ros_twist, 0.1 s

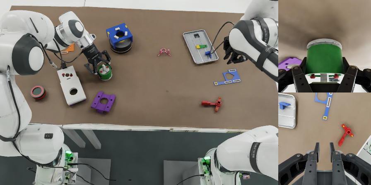R 385 -385 246, 1 0 -100, -91 -41 -1, 24. L 427 190 31, -49 -52 -70, 72 -69 1, 70. Camera -181 9 1031, 44 0 -90, 3 -100 2

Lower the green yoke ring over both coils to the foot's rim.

right_twist: {linear: {x: 0.000, y: 0.000, z: 0.000}, angular: {x: 0.00, y: 0.00, z: 0.00}}
right_gripper: {position: 0.024}
left_twist: {linear: {x: 0.000, y: -0.001, z: -0.006}, angular: {x: 0.00, y: 0.00, z: 0.00}}
left_gripper: {position: 0.029}
